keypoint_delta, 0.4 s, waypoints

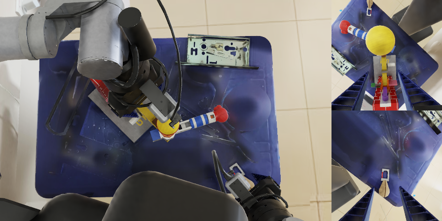R 204 1064 12, -17 85 50, 72 -23 65, 52. L -40 854 171, 23 95 -23, -71 0 -70, 60. Camera 1166, 0 98 18, 100 0 0

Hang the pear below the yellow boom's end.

R492499533523519445529535442 L499501502500498496507497501
